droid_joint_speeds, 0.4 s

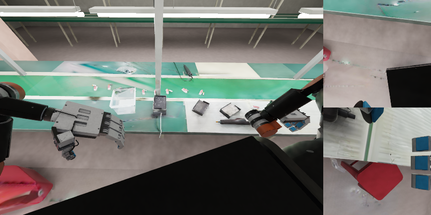R joints -37 27 132 96 36 -111 -2, 293 -861 79, -9 -4 -100, 71 70 -9, 65, tips -100 -54 143, -116 -136 144, -88 -150 140, -62 -169 138. L joints -144 -77 -63 96 -87 -97 -143, 367 205 269, 6 50 -86, 40 -81 -44, 135, tips -104 39 146, -152 197 132, -122 214 131, -90 226 131. Torso joints 511. Base. Head -17 49. Camera 128 -19 696, 62 -19 -76, -30 -95 0

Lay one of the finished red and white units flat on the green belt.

[0.00, 0.00, 0.00, 0.00, 0.00, 0.00, 0.00, 0.53, 0.000, 0.000, 0.000, 0.000, 0.000, 0.000, 0.000, 0.000, 0.000, 0.000, 0.000, 0.000, 0.00, 0.00, 0.00, 0.00, 0.00, 0.00, 0.00, 0.06, 0.000, 0.000, 0.000, 0.000, 0.000, 0.000, 0.000, 0.000, 0.000, 0.000, 0.000, 0.000, 0.000, 0.044, -0.018, 0.000, 0.00, 0.00]
